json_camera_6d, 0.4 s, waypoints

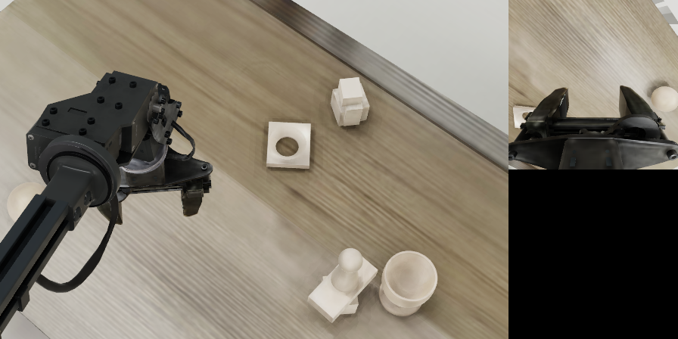R -85 27 696, -1 43 90, -100 8 -5, 50. Camera 750, 0 -43 -90
{"arm": {"position": [-0.085, 0.027, 0.696], "rotation": [0.089, 0.900, -0.427, -0.996, 0.076, -0.047], "gripper": 0.050}}

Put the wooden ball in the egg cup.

{"arm": {"position": [-0.204, 0.014, 0.734], "rotation": [0.343, 0.851, -0.398, -0.939, 0.306, -0.156], "gripper": 0.050}}
